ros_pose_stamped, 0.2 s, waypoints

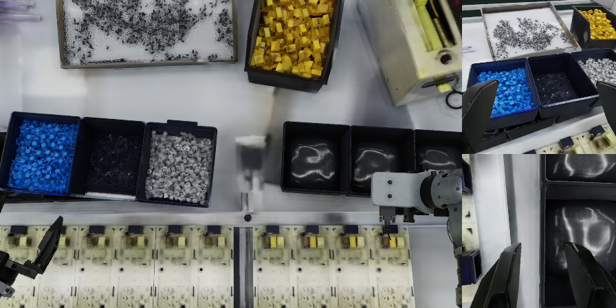R 291 -234 77, 11 38 -92, 99 -5 10, 33. L 223 294 227, 91 -31 -26, -31 -95 4, 82. Camera 147 8 886, 25 2 -97, 3 -100 -1
right_pose: {position: {x: 0.2906, y: -0.2338, z: 0.0773}, orientation: {x: -0.702, y: -0.683, z: -0.175, w: 0.101}}
right_gripper: {position: 0.0325}
left_pose: {position: {x: 0.2232, y: 0.2942, z: 0.2266}, orientation: {x: 0.786, y: -0.114, z: 0.597, w: 0.112}}
left_gripper: {position: 0.0818}

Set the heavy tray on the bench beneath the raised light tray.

right_pose: {position: {x: 0.2925, y: -0.2347, z: 0.0504}, orientation: {x: -0.702, y: -0.684, z: -0.172, w: 0.099}}
right_gripper: {position: 0.0193}
left_pose: {position: {x: 0.2237, y: 0.2944, z: 0.2271}, orientation: {x: 0.785, y: -0.113, z: 0.599, w: 0.111}}
